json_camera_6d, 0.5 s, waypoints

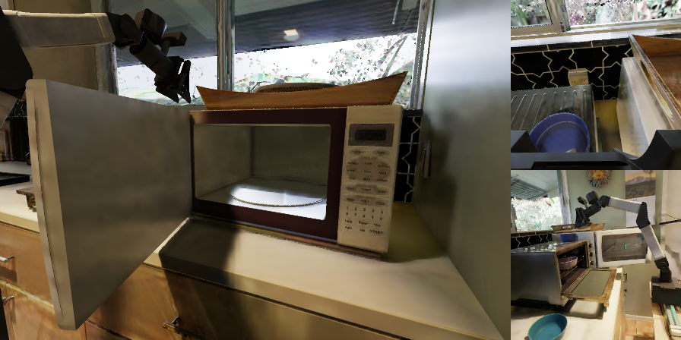R -232 -222 783, 37 26 89, 90 14 -42, 46. Camera 260, 1 -99 -17
{"arm": {"position": [-0.232, -0.222, 0.783], "rotation": [0.235, -0.955, 0.179, 0.897, 0.142, -0.419], "gripper": 0.046}}

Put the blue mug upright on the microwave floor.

{"arm": {"position": [-0.228, -0.187, 0.829], "rotation": [0.302, -0.927, 0.221, 0.848, 0.156, -0.506], "gripper": 0.048}}
